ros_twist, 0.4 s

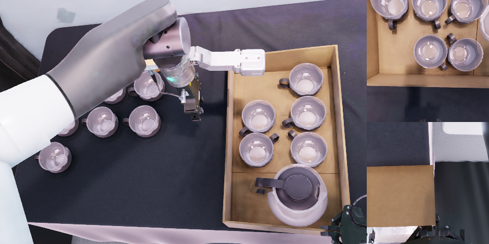R 247 -72 83, -1 71 -71, -100 -2 0, 3. L 485 201 129, -1 -3 -100, -99 -10 1, 20. Camera 160 -1 875, 34 28 -90, 13 -96 -25

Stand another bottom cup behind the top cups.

right_twist: {linear: {x: 0.000, y: 0.000, z: 0.000}, angular: {x: 0.00, y: 0.00, z: 0.00}}
right_gripper: {position: 0.000}
left_twist: {linear: {x: 0.087, y: -0.231, z: -0.013}, angular: {x: 0.07, y: -0.03, z: 0.10}}
left_gripper: {position: 0.020}
